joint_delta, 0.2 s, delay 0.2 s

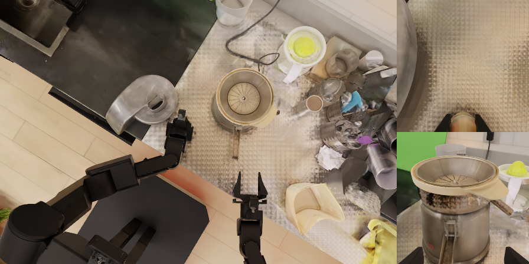R joints -32 67 65 -117 -64 -20 -9, 432 -237 271, 87 48 -13, 48 -87 0, 59. L joints 23 3 -44 68 20 61 -39, 501 69 22, 65 23 -72, 34 -94 0, 17. Camera 386 -72 1392, 7 4 -100, 52 -86 0

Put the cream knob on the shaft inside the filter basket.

R500500500500500500500501 L504487479537471525445495
